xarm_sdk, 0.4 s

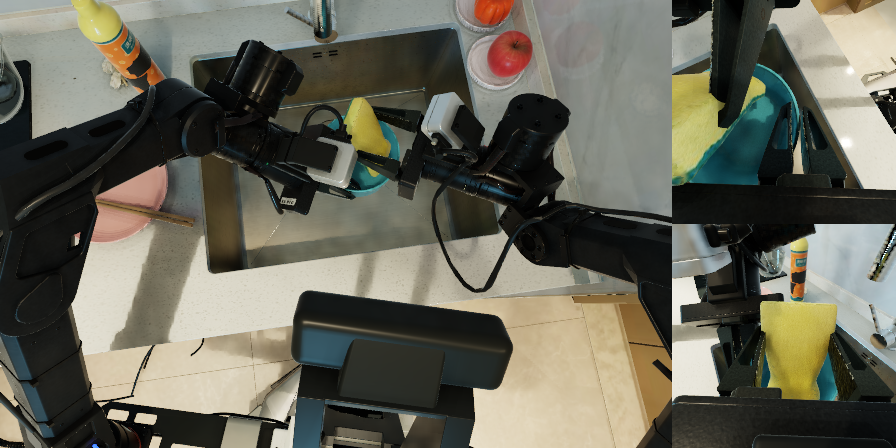R 410 21 218, 26 96 -12, 96 -27 -5, 50. L 354 35 163, -11 -78 -61, -98 19 -8, 6. Camera 205 33 716, 18 2 -98, 12 -99 0
right.set_servo_cartesian([410.4, 20.7, 218.2, -156.0, -82.3, 50.3])
right.set_gripper_position(462)
left.set_servo_cartesian([354.4, 35.2, 163.1, -172.6, -51.7, -107.1])
left.set_gripper_position(53)

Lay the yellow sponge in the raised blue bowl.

right.set_servo_cartesian([411.2, 19.9, 198.7, -155.0, -81.6, 49.3])
right.set_gripper_position(198)
left.set_servo_cartesian([354.3, 35.2, 162.9, -172.7, -51.7, -107.0])
left.set_gripper_position(0)
